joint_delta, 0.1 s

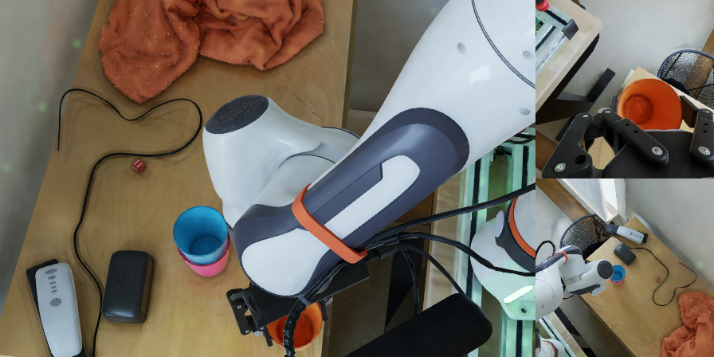R joints 3 -5 16 -155 40 134 40, 304 188 109, -28 36 -89, 81 59 -2, 77. Camera 298 394 967, 9 -43 -90, -98 -21 0

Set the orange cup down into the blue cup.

R460425461572424359542476
